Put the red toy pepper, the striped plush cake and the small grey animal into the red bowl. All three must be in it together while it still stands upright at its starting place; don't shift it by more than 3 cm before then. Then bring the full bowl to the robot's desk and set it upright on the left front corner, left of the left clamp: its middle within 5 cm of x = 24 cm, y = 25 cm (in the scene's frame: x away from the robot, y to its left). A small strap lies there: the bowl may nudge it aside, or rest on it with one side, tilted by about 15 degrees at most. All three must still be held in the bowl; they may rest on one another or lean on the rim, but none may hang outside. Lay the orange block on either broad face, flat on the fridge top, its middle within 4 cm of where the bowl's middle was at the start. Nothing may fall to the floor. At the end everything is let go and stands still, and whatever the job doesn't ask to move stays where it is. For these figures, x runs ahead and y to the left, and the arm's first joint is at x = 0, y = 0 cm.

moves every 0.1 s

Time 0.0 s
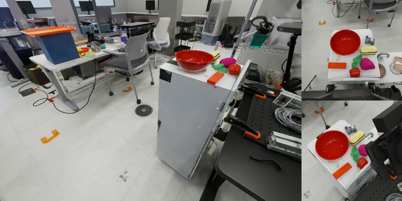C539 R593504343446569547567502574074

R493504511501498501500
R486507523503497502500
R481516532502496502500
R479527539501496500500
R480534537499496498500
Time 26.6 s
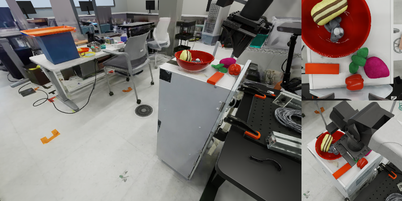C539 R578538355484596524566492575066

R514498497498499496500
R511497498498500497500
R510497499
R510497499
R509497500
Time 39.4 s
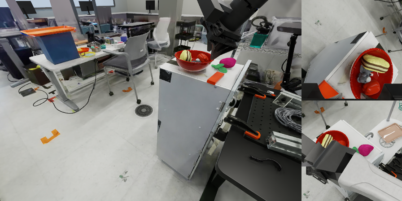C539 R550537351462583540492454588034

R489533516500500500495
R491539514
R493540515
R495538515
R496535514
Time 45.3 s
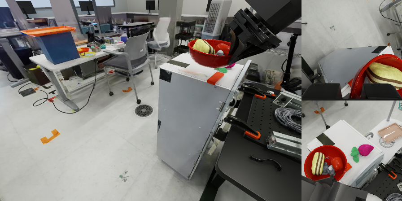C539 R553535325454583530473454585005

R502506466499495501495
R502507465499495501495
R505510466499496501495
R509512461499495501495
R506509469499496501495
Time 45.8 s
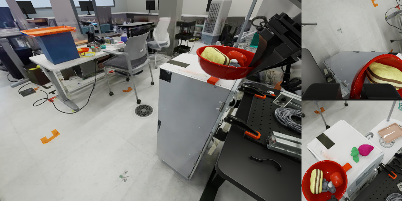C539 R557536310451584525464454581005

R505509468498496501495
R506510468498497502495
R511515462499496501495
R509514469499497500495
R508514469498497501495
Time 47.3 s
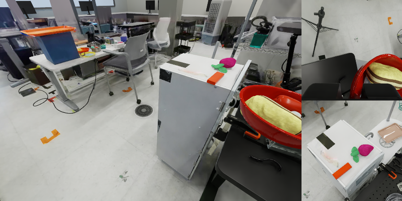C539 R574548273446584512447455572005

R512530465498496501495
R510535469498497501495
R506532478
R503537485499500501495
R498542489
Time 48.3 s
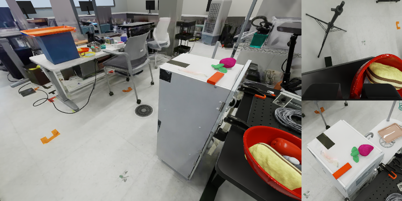C539 R580572264446584509442456569005

R501534498
R499528497
R500525498500501499495
R503525499501501497495
R504522500502501497495
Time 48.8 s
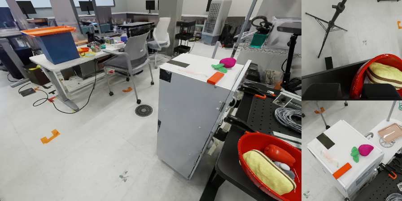C539 R580578263446584508443456569005

R504518500502501497495
R505516500502501497495
R505515500501501497495
R505515501501501497523
R506514501502500496523
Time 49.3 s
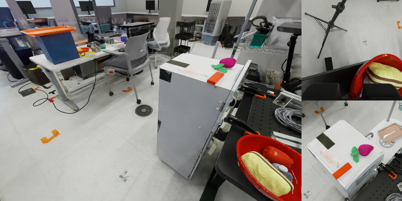C539 R579579263445583509443455569018

R509512502502501495521
R512507503502501495500
R516495502502501495500
R522485502502501494500
R524470500501499495500
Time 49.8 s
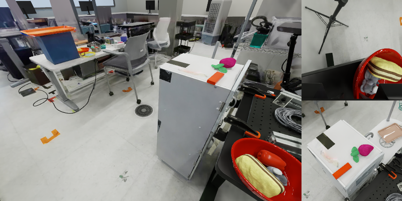C539 R584580264449585512441456568029

R521456498500498497500
R511446505497496498500
R505444514495495498500
R503455527495495496500
R503467537495494494500
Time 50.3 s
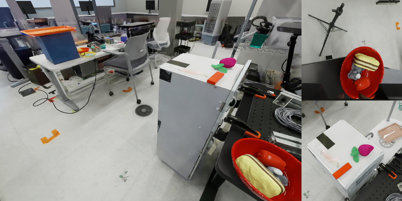C539 R584561267446584506442457569029

R503477537496493492500
R502479534495491492500
R499476530494490494500
R496473529493490496500
R495473529492490497505
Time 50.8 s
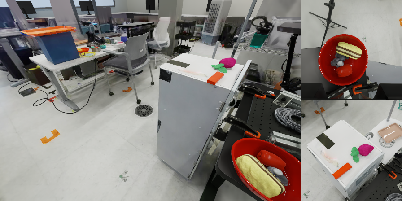C539 R581553284451587502439464571029

R495475530491490498505
R496478529491490498500
R496482530491489497500
R495486529491489496500
R494489529491489496500
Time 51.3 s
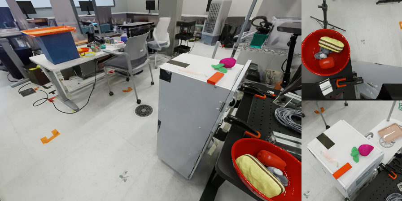C539 R577546301450587493437470572033

R495492530490490496500
R495492530490490497500
R495493530490491497500
R495494530489491497506
R495495530488491498506
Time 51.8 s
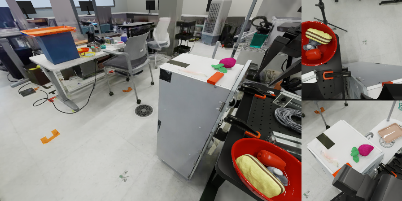C539 R572544318453587484434478572037

R495496529488491498500
R496497529488492498500
R495497529488492498500
R495497528488493499500
R495495527490494500500
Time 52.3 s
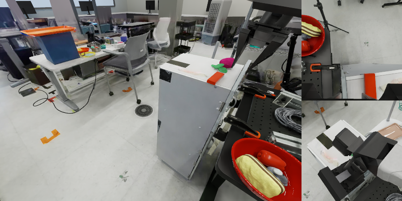C539 R568544335456586474431485571039

R496493522491495501500
R496492516492495501500
R497492512493496501500
R499494506493497501500
R501495504494497501500
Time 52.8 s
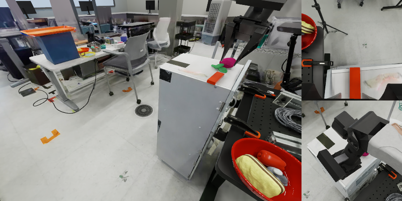C539 R564542344455584470429486569039

R501495502495498501500
R500494503496498502500
R499494504496499502500
R499494504496499502500
R499495505496499502500
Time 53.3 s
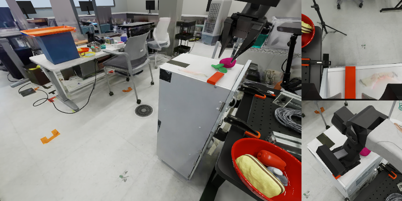C539 R562540347454584470428485568039

R500496504496499502500
R501497502496499502500
R502497500496500501500
R503498498496500501500
R502498498496500501500
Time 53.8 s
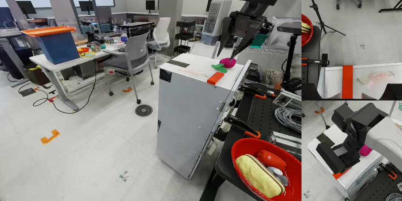C539 R562540349453583470429484568039

R502498498496500501500
R502498498496500501500
R502499498496499501500
R502499498
R501500498
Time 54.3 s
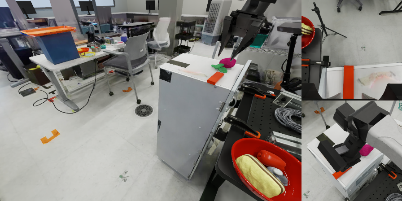C539 R562539348453582468429486569039

hold
hold
hold
hold
R497510500499501497506
R495520499498501495506
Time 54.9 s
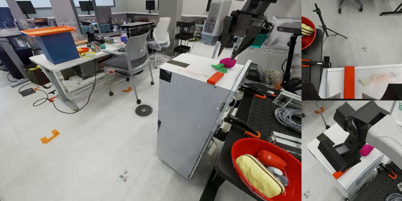C539 R562540348453581466428487568043

R494528498497501493506
R494531499497501493500
R493528498498501494500
R492525497500500495500
R493523497501500496500
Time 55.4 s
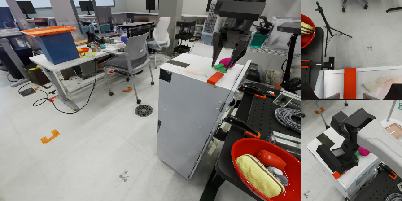C539 R561549347458582462428495569046

R494523497501501496500
R497522497500501496500
R499521498500501496500
R499516499501501497500
R499512499
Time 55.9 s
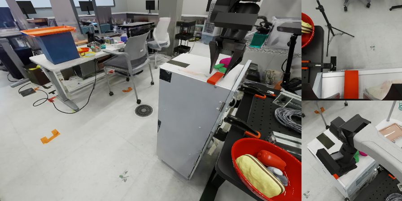C539 R560555346460583460427498569046

R499508500
R499507500
R499506499
R500506499
R500504499501501498460
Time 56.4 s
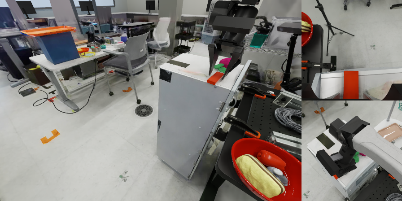C539 R560556346461583461428499569039

R500500500501500499460
R502497499501501499467
R504496497500500499475
R504487494500500499475
R505478491500500499475
